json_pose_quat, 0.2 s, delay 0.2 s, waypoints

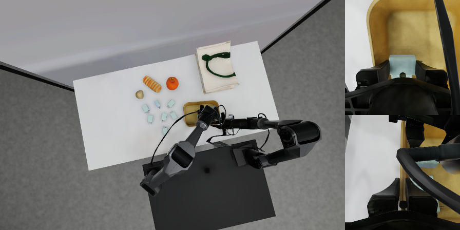R 230 -127 63, 12 78 -61, 99 -11 5, 8. L 284 -62 57, -7 -1 -100, 99 -12 -7, 47. Camera 291 124 895, 6 -1 -100, -20 -98 -1
{"right": {"position": [0.230, -0.127, 0.063], "rotation": [0.275, -0.662, -0.607, -0.343], "gripper": 0.008}, "left": {"position": [0.284, -0.062, 0.057], "rotation": [0.021, -0.747, -0.663, 0.031], "gripper": 0.047}}

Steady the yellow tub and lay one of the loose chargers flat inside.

{"right": {"position": [0.229, -0.128, 0.064], "rotation": [0.276, -0.666, -0.603, -0.341], "gripper": 0.002}, "left": {"position": [0.283, -0.068, 0.061], "rotation": [0.020, -0.745, -0.666, 0.041], "gripper": 0.041}}
